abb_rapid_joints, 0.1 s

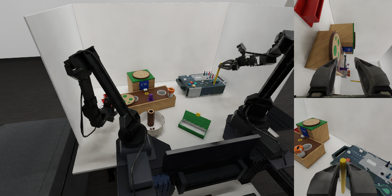R joints -40 -13 45 -105 -69 62, 344 -326 287, 70 59 -40, 65 -76 0, 11. L joints 55 27 63 84 -82 -87, 286 353 143, 87 -46 -15, 10 -13 99, 39. Camera -402 323 664, 79 -17 -59, -21 -98 0
T_ROB_R: MoveAbsJ [-40.1,-12.9,45.5,-105.2,-68.7,61.7], vmax, fine, tool0;
T_ROB_R: g_MoveTo 10.9;
T_ROB_L: MoveAbsJ [55.2,26.6,63.1,84.4,-81.6,-87.4], vmax, fine, tool0;
T_ROB_L: g_MoveTo 39.4;

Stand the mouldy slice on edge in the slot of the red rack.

T_ROB_R: g_MoveTo 0.0;
T_ROB_L: MoveAbsJ [55.6,32.0,63.4,75.9,-85.4,-86.6], vmax, fine, tool0;
T_ROB_L: g_MoveTo 39.6;
